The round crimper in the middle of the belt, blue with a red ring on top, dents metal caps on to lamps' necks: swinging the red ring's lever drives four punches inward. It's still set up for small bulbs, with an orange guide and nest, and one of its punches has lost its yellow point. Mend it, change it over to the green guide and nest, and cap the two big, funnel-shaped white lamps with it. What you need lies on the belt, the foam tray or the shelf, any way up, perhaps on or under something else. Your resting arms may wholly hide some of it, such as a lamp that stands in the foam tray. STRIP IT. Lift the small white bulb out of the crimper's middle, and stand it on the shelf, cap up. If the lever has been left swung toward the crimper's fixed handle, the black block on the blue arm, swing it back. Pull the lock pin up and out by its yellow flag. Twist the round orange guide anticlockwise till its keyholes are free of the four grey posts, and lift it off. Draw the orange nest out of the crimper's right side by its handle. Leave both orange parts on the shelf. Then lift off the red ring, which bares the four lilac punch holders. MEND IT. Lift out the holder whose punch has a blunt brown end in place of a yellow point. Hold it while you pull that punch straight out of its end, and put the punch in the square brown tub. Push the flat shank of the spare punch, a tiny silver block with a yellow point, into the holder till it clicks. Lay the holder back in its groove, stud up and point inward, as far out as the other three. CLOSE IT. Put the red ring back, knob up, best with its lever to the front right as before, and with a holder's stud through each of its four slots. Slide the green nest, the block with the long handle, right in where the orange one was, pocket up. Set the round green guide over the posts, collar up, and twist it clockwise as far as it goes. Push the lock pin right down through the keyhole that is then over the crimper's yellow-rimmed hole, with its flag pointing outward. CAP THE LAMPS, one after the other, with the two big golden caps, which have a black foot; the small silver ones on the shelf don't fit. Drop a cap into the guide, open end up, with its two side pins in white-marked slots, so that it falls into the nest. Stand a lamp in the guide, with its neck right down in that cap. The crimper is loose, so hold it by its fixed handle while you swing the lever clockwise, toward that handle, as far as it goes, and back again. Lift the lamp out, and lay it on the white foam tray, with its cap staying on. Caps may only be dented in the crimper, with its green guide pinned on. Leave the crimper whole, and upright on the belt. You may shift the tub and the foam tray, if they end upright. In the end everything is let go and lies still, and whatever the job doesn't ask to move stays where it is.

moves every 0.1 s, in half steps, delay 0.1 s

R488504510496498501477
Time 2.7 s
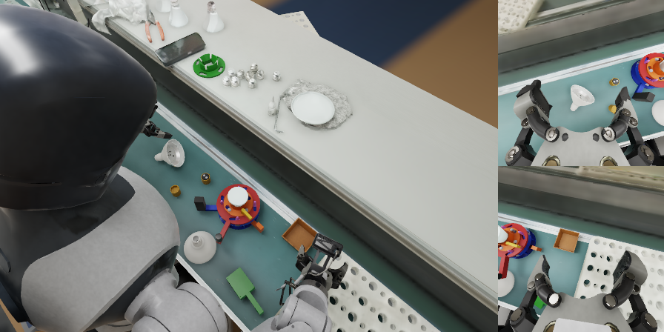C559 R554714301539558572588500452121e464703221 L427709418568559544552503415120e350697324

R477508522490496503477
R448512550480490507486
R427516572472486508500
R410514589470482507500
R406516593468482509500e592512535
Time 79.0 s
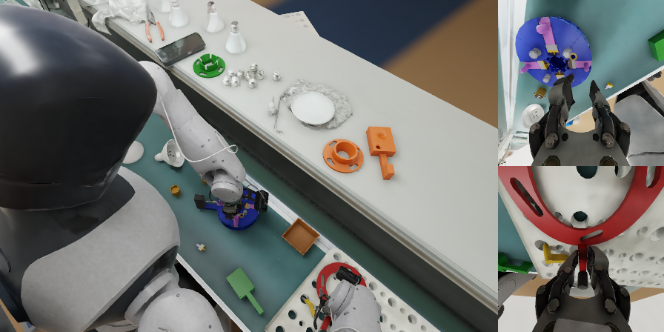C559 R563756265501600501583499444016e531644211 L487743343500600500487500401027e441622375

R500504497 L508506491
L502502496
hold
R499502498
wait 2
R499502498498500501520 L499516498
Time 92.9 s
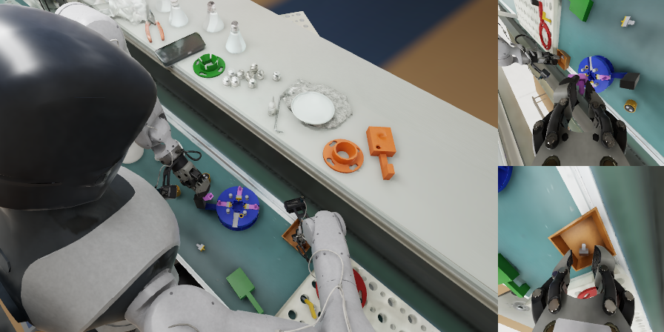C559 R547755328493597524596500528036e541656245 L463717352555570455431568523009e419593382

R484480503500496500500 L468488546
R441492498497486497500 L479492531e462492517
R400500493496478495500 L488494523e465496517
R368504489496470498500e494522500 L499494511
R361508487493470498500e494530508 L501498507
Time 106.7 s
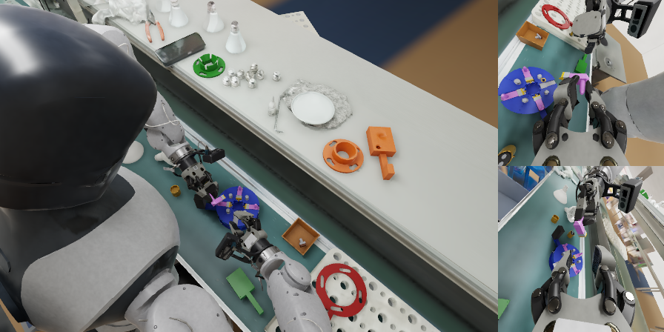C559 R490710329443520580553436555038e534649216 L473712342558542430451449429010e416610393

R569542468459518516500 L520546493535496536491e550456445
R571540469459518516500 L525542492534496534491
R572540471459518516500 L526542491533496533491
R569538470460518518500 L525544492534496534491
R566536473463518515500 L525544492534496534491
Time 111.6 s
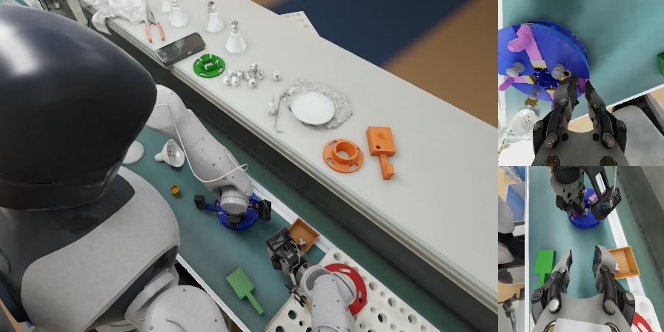C559 R520730313452557567581500558038e531645211 L488755341496600503492502400011e447631367

R531510466479524500500 L500486500500500500513
R544514453472532500500 L500470500
R549514443469536500500 L504456502
R552514441467538499500 L503452503500502497500
R552514441466538500500 L498464510498504494500
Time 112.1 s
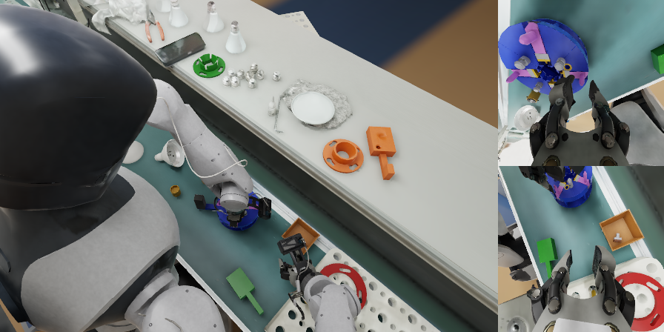C559 R530734303469573561593511534038e526643204 L488749340496600503492502400025e445627369

R552514443466538500500 L494474515496504493500e477480532
R552514443467538499500 L476480543493512482500e451470563
R550514445467536499500 L462480561485520470500
R549516443466536500500 L445478581483522467500
R552516443467538499500 L442478586484524466500
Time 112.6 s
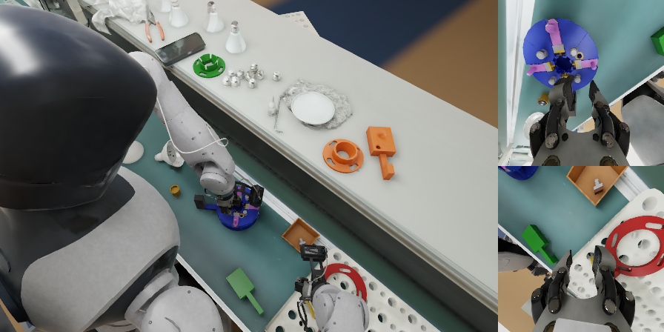C559 R544739287488590542599515494038e522641200 L484743349514599493479496402025e434619382

R553516445467538499500 L440478590484522466500
R552516443466536500500 L440480587483522465500
R548516449467534499500 L441480589483522465500
R547516453470532499500 L439480588484522466500e378512548
R537512463476526499500 L442480593484520466500e382526540
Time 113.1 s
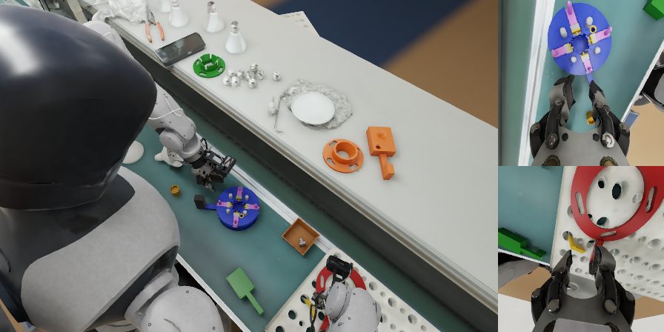C559 R557743271499599513590507457038e525642203 L470737370541586470453492412025e406614398

R532510470480520498500 L446482590483520465500
R520506483487512500500 L449486585484520466500
R512504490493508501500 L451490578485518470500
R506502495 L460494565489514478500
L467496551491510484500
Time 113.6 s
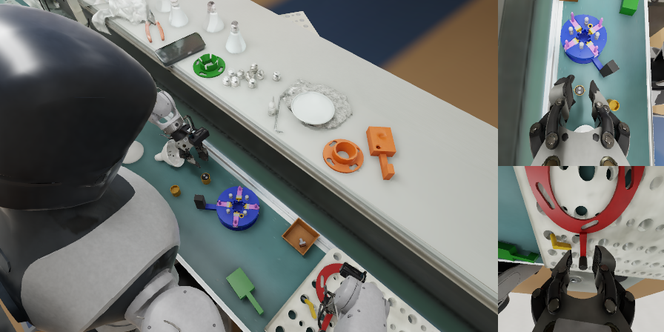C559 R563745265500600500583500444038e528643207 L458731389556565448434498425025e386622405

L480496532494506490500
L487498522496504493500
L496498508
hold
hold
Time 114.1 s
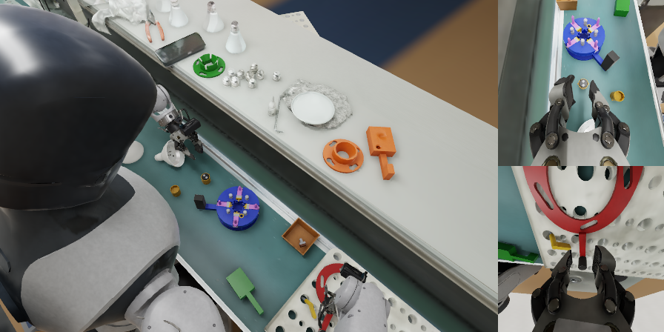C559 R563745265500600500583500444038e528643207 L454731396559558443430500428025e384627405

hold
R498516501
R497532500
R496548498
R497554497500500500500
R497542497
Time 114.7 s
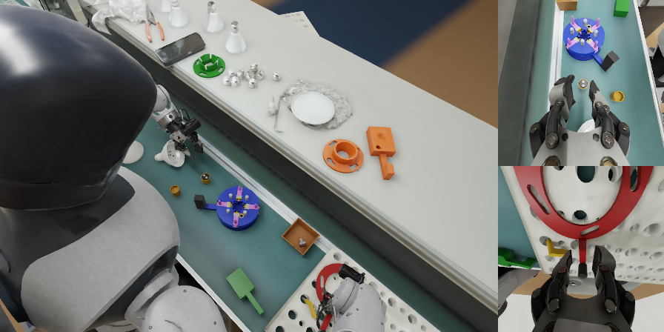C559 R564752266501600501583500444038e530644209 L454731395559558443430500428025e384627405

R496530495
R496514498500500500462
R496506498500500500462
R497502500500500500476
R499502498500500500486
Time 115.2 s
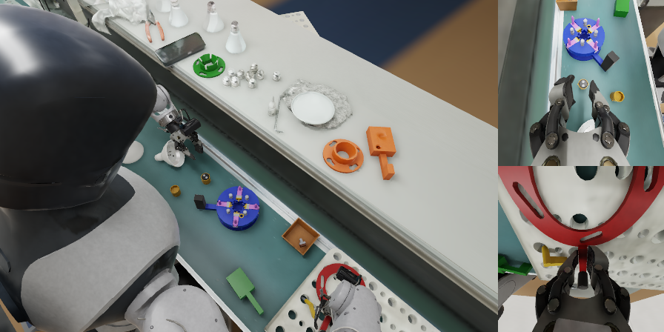C559 R563757265501600501583500444015e531645211 L454731395559558443430500428025e384627405

R499502498500500500486
R499502498500500500486
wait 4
R499484498
R499466498
R498452507
R498446513502498499490
R478454529502494499490
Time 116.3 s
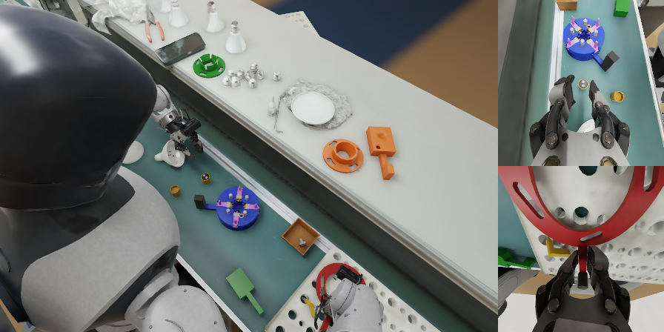C559 R562751265500600500583500444015e530644209 L454731395559558443430500428025e384627405

R464462544502492499490
R433468570503486500490
R417470588502482499490
R402478598503480500490
R402484601503480500490
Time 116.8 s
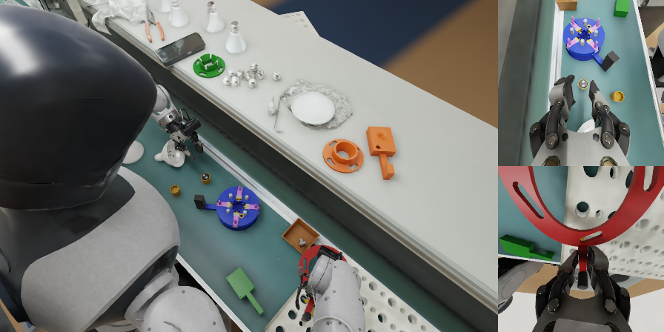C559 R547743279501600500588499452015e531645212 L454731395559558443430500428025e384627405

R399492598501480502490
R399496598501478502490e533542582
R398498596500478500490e528550592
R391500597501480502490
R391500597503478503490
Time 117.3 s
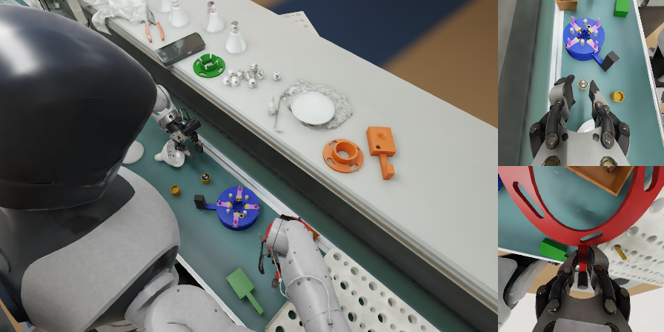C559 R523741303501600500594499465015e539652231 L454731395559558443430500428025e384627405

R394498597501478502490
R400500595500480500490
R400498595501480502490
R412498585501484502490
R424498574502486499490
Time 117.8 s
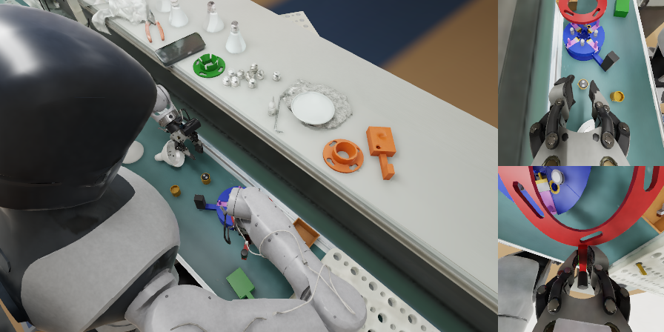C559 R498741325500600500598500480015e540660260 L454731395559558443430500428025e384627405

R446500554502488499490
R461504538500492500490
R483506520e492488533
R492504509e498484520
R505506506
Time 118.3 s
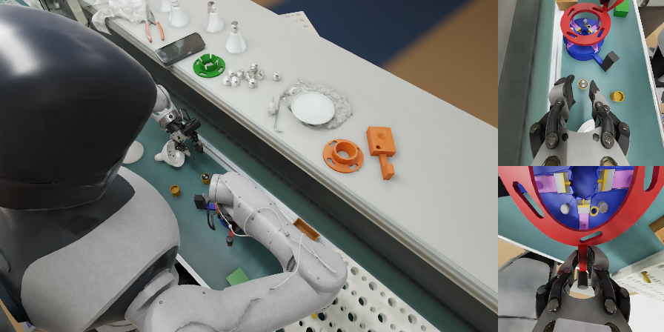C559 R487743335499600499599500487015e535662276 L454731395559558443430500428025e384627405

R502510506
R500508503
hold
hold
hold
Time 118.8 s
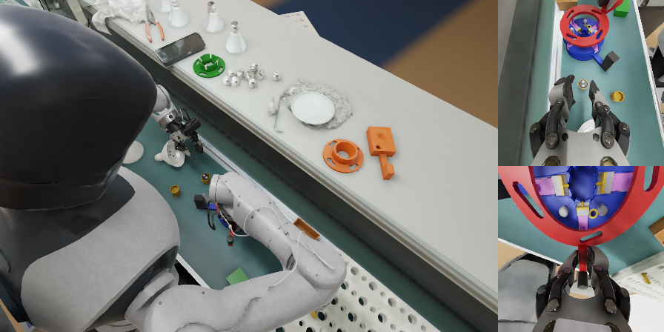C559 R488744336500600499599500487015e535662276 L454731395559558443430500428025e384627405

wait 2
R500504500
R498508501503500500490
R497508500
R499508496
R500510497
R500508497e501492504
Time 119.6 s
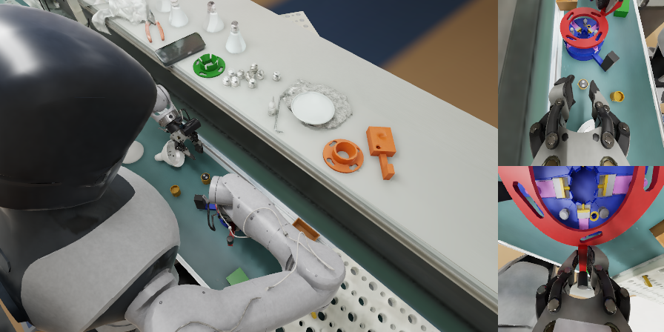C559 R487746336500600501599500487015e535663276 L454731395559558443430500428025e384627405

R502508499e501490507
R504506502
R503508500
R500510500
R500508500
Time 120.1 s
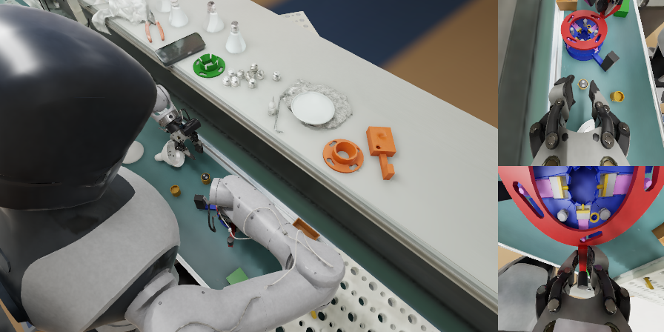C559 R487748336500600501599500487015e535662277 L454731395559558443430500428025e384627405

R500508500
R500510500
R499512498
R499508498
R499508498
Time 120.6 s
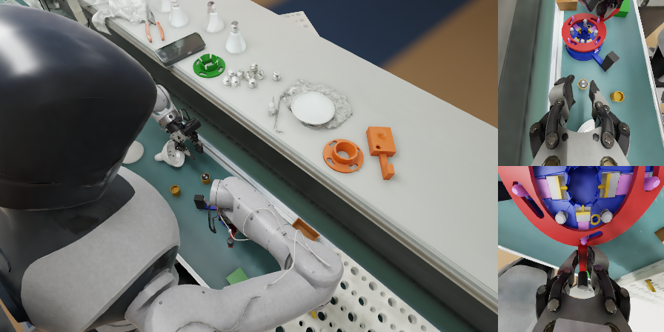C559 R487750336500600501599500487015e534664277 L454731395559558443430500428025e384627405

R500510500
R500510500
R500508500
R500508500
R500506497
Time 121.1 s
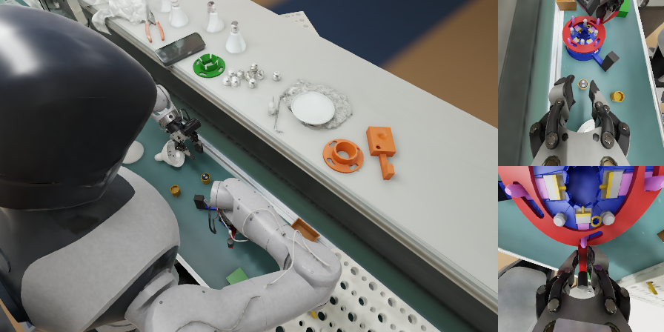C559 R487752336500600501599500487015e534665277 L454731395559558443430500428025e384627405

hold
hold
R500500500
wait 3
R500500500500500500520
R500500500500500500520
R500500500500500500516
hold
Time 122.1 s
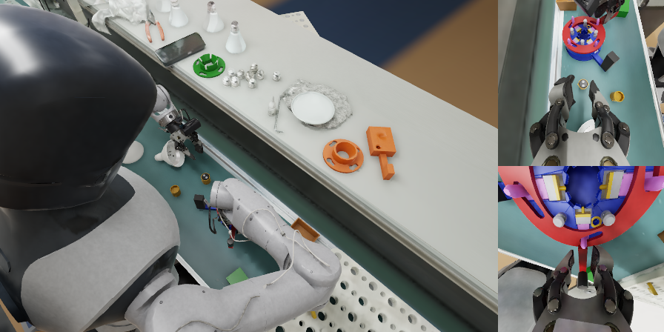C559 R487753336500600501599500487032e534665277 L454731395559558443430500428025e384627405

hold
hold
hold
R500482500 L504500483501500502540
R500466500 L510500468503500503540
R503454500 L524498430507504505540
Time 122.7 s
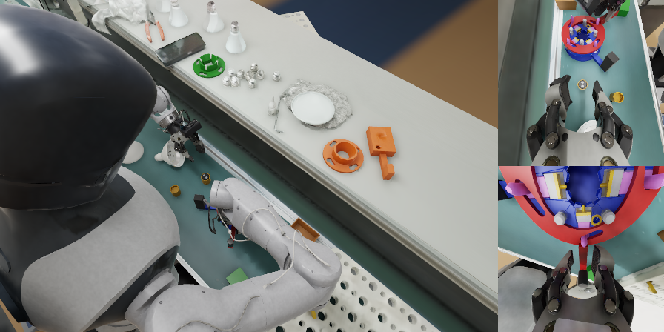C559 R487751336500600501599500487034e534664276 L454731393558559444430500428047e385626405

R506452498503498500500 L534498401509506508521
R515462493513492502500 L542492376508508509509
R524472488519488504500 L542492373511506509500
R542478472529480507500 L544492369511508509500
R554478465539474509500 L542494367511508509500
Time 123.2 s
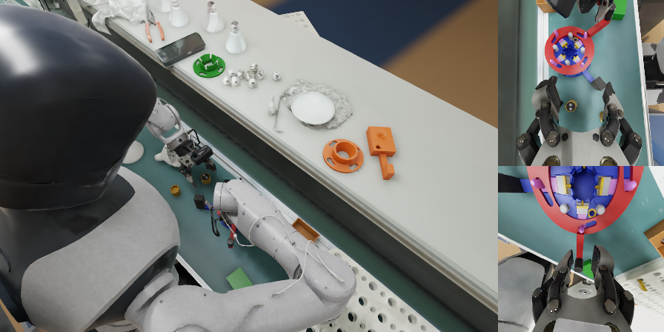C559 R490742334497599512600504496034e538659267 L463732368551569448428501430077e392620404

R561480454539474509500 L542494367509508508500e563502488
R561482451537474510500 L540496367508510509500e570510483
R561484451537476510500 L540498367509508511500
R565484450537478510500 L540496364509508511500
R562484450537476510500 L539496363509510511500
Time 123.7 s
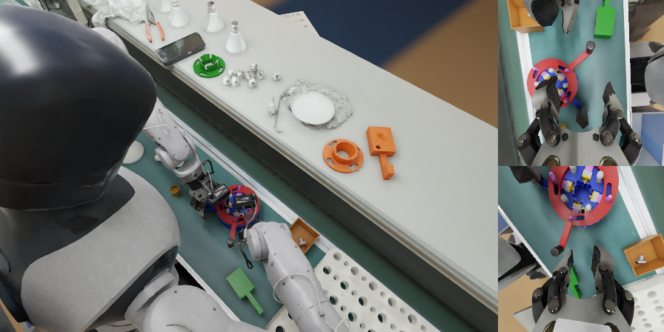C559 R502736327478587545595509529034e539652230 L475732336542578454425501434077e411620398

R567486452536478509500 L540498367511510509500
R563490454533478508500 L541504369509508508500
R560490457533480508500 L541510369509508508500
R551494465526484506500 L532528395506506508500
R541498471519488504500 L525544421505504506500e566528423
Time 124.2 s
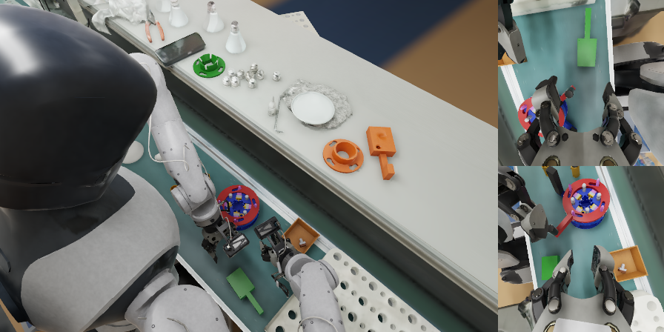C559 R515730317457564564584503553034e532646212 L485734304532586460421500438077e435626382

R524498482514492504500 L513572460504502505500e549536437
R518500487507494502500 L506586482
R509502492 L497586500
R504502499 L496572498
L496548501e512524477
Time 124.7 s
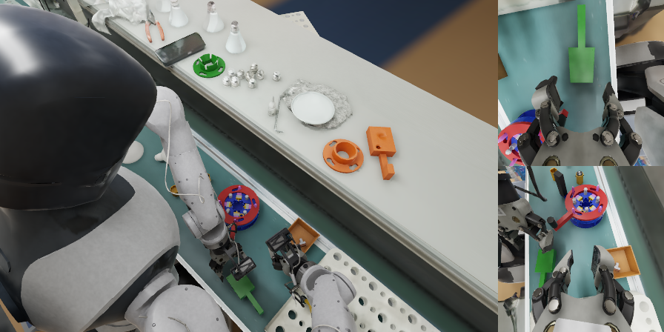C559 R520730313452557566581500559034e531646211 L488751296530587461420500440077e445637370

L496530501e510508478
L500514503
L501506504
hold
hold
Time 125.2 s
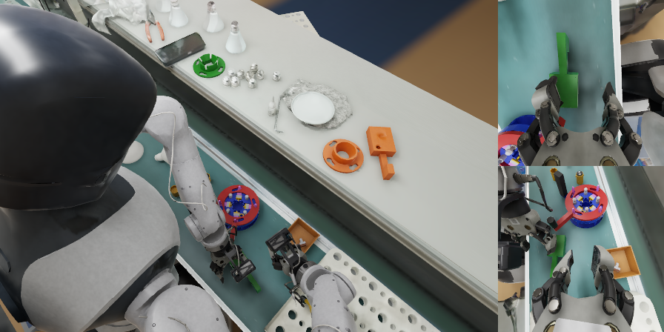C559 R519730313452557566581500559034e531646211 L488756296529587461420500440077e447640367

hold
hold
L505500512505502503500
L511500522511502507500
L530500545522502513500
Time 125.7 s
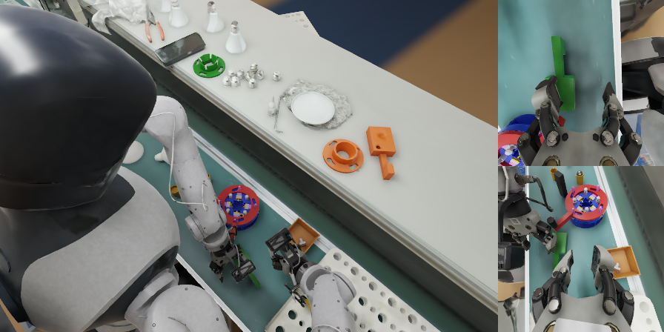C559 R519730313452557566581500559034e531646211 L487757297527589463420499440077e447639366

L540500560530504520500
L537496544521504509500
L522498520508502501500
L506508508
L508516504504500502500
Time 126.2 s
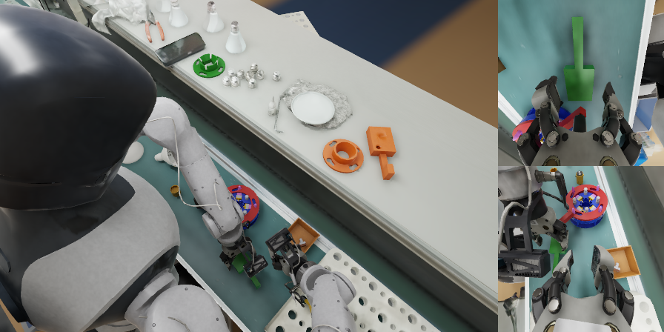C559 R520730313452557566581500559034e531646211 L493758306517596476418500442077e450636361

L506532498
L506542492
L505534493
L502522493
L503510497500500500460e497514500
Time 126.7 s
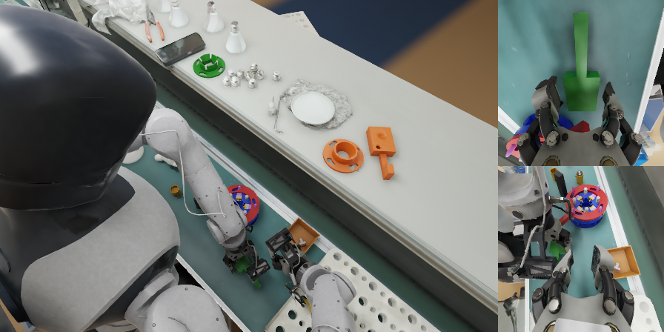C559 R520730313452557566581500559034e531646211 L495765305516596477418500442077e451642358

L500504500500500500460
L500500500500500500460
L500500500500500500460
L500500500500500500460
hold
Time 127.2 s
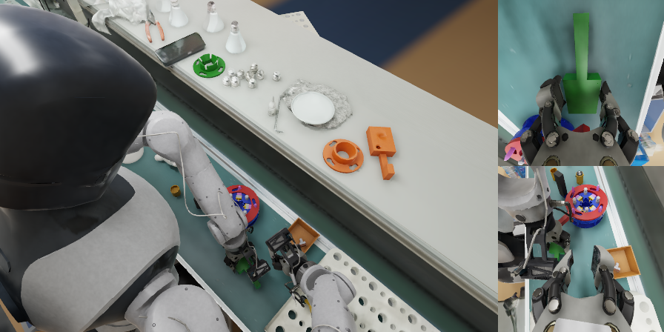C559 R520730313452557566581500559034e531646211 L495766305516596477418500443065e450643358

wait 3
L504492489495500497490
L508484478489500493490
L510476471487500490490
L512472471487500490490
L510460484491500492490
L508452494492500494490
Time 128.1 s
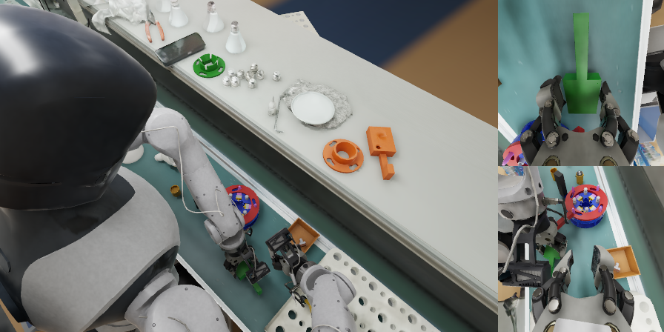C559 R520730313452557566581500559034e531646211 L496761299522592469418500443065e449642361

L509420498491500492490
L509394498491500492490
L510388499491500489490
L507396502491500489490
L500422516498502486490
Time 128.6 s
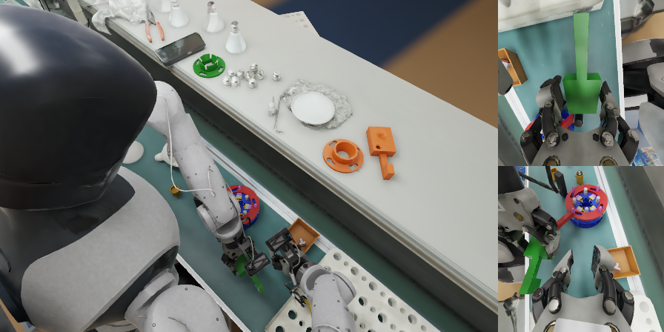C559 R520730313452557566581500559034e531646211 L497740298527588462418500442065e446628369

L496444527503502482490
L478458558514504470490
L470460585522506458490
R492496506497502505500 L456464597525508458490
R486492512495504512500 L455464598526506457490e452456536
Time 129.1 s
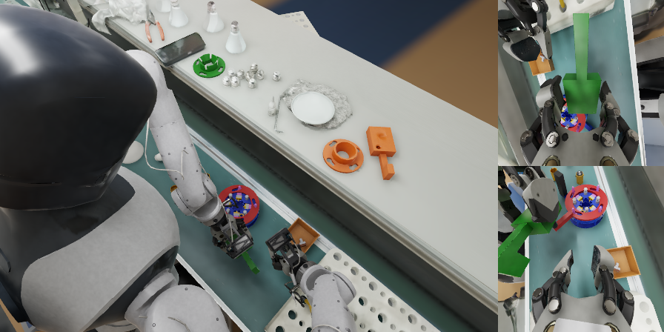C559 R519730314452557566581501559034e531646212 L493727312550581469420528447065e438615377

R469478526488504526500 L455464601525506455490e456466532
R460472539483504535500 L455466598524506457490
R456466547483504538500 L455468601526506457490
R455468549480506541500 L453468600526506457490
R453468547478506542500 L452470601528506458490e409542587
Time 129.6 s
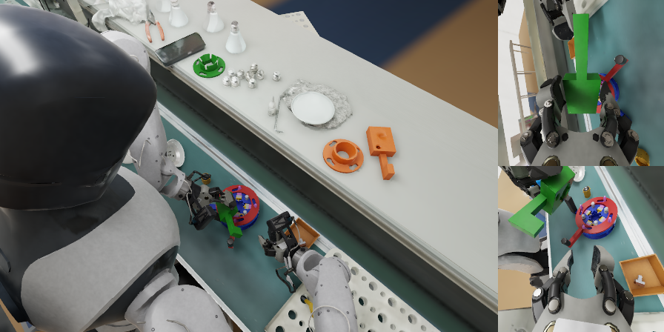C559 R510724321439551561579533551034e535648218 L484717337580558482440571463065e428608384

R452468546480506541500 L453472602525504458490
R453468547480506541500 L452462611526504450490e325572609
R453470547480506541500 L448458628530502443490e299576591
R453470547480504541500 L442460633532502442490e290576567
R452472546478504542500 L439462633532502442490e287578539
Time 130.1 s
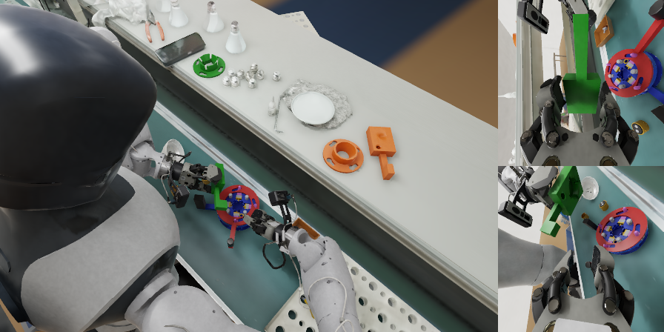C559 R498715333426535557561571536034e540651231 L476708358594529484468593482065e401619401

R452472546477506541500e505526543 L446474613527500454490e319570512
R452472546478506539500e500530537 L464486585517496470490
R449468545481508542500 L486482543509500479490
R449472545479506544500 L492488528505498488490
R454474542480504541500 L499490511503500495490
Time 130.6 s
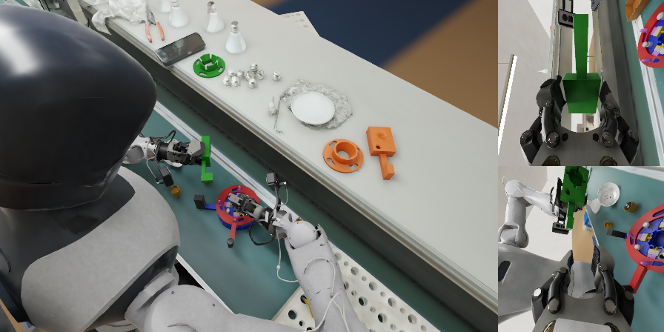C559 R486707345420516558530594515034e541656241 L467703378599502485498600499065e367632404

R459476538481506537500 L501494504
R466480531485504529500 L501494502e486506496
R471486525488502523500 L501494502e486508496
R482490515493502514500e494518508 L503494503
R489496509496502508500e496514501 L503494500
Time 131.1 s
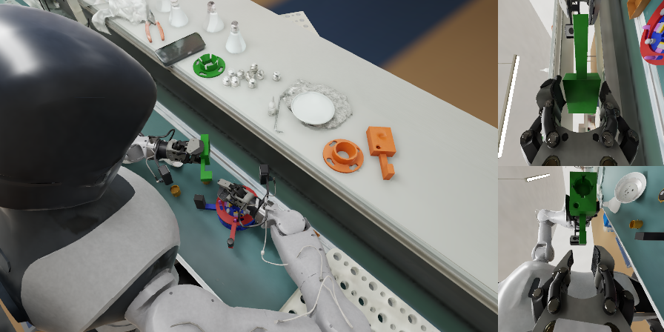C559 R477702354420502559503600501034e540660249 L466702379599501485499600500065e364634403

R495496504 L503496500
hold
hold
hold
hold
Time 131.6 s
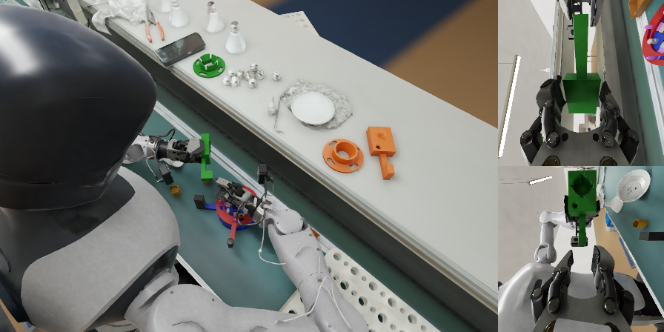C559 R476701354420500560500600500034e540662250 L467702379599500485500600500065e364634403

hold
R489500512
R478500521498498501500
R464500525
R461500531
R467500523
R478500514
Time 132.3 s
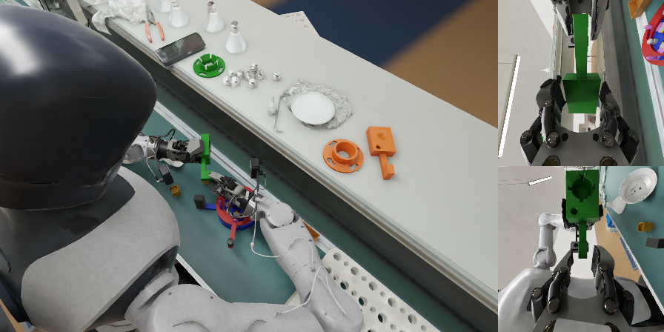C559 R469701360420500559499600499034e539664255 L467702379599500485500600500065e364634403

R492500506500498500466
R498500501500498500466
R501502502502500499480e497508497
R501500502502500499484
R501500502500500500484
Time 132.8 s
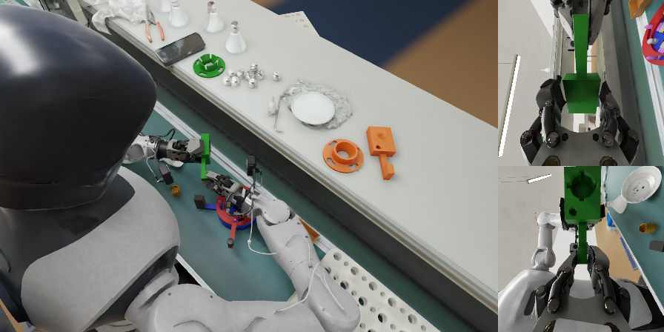C559 R467701361419500559500600500017e538665257 L467702379599500485500600500065e364634403

R500500500500500500484
hold
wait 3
L500500500500500500514
R500500500 L500500500500500500514
L483500501500500500512
